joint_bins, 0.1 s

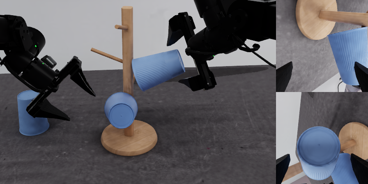R joints 30 73 71 -34 1 93, 342 -126 250, 70 36 -62, -56 -25 -79, 87. L joints -12 104 85 -59 42 -22, 335 108 150, 0 -70 -71, 5 -71 70, 86. Camera -330 21 531, 88 -7 -47, -8 -100 0

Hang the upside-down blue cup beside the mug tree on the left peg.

128 124 128 124 128 128 254 130 122 120 137 118 132 255
